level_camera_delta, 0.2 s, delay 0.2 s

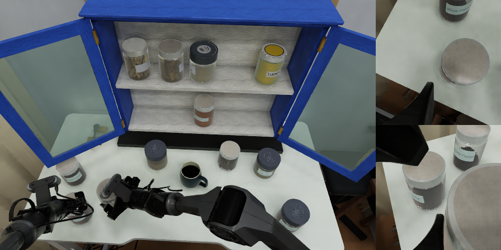R -247 808 343, -75 56 35, 43 1 90, 79. L -373 762 289, -19 85 50, 93 -1 36, 99. Camera 965, 0 79 62, 100 0 0

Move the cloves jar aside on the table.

R531459542495512496475 L494538513500499499501
